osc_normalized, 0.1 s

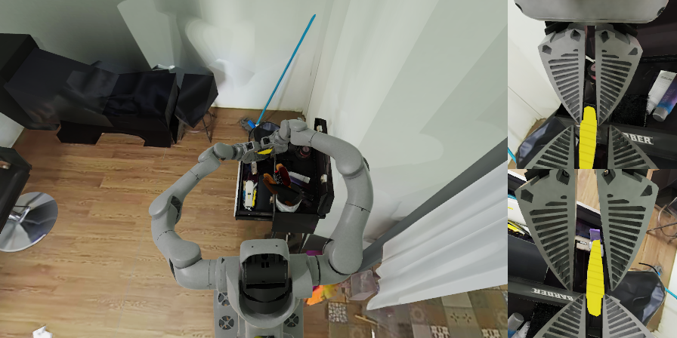R 679 -90 145, 32 17 -93, 92 20 35, 16. L 669 -58 143, 40 -68 -61, -91 -24 -33, 37. Camera -163 38 1340, 52 -2 -85, -4 -100 0

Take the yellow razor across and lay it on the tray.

[0.000, 0.000, 0.000, 0.000, 0.000, 0.000, 0.84, -0.031, 0.033, 0.037, 0.000, 0.000, 0.000, 0.37]
